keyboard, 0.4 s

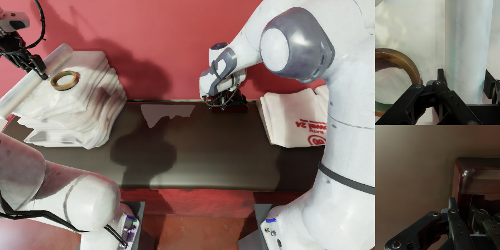R 174 681 667, 17 98 0, 3 0 100, 15. L -570 399 567, 1 100 6, -96 -1 28, 49. Camera 728, -1 78 63, 100 2 0

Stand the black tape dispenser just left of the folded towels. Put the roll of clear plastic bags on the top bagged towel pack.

R> r2 z25 L> r3 s1 z18
